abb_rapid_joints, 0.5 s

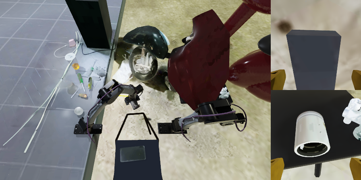R joints -86 98 45 -10 -60 -61, 165 -626 90, 88 -17 -44, -18 -98 3, 78. L joints -50 144 89 -36 0 107, 266 -10 -120, -1 2 -100, -39 92 2, 80. Camera -136 -27 896, 46 -1 -89, -2 -100 1
T_ROB_R: MoveAbsJ [-86.0,98.0,45.5,-9.6,-60.0,-60.6], vmax, fine, tool0;
T_ROB_R: g_MoveTo 78.1;
T_ROB_L: MoveAbsJ [-50.3,143.7,88.6,-36.1,-0.2,106.5], vmax, fine, tool0;
T_ROB_L: g_MoveTo 80.3;

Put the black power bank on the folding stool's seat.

T_ROB_R: g_MoveTo 78.3;
T_ROB_L: MoveAbsJ [-50.3,144.8,88.9,-34.3,-0.3,106.4], vmax, fine, tool0;
T_ROB_L: g_MoveTo 76.0;
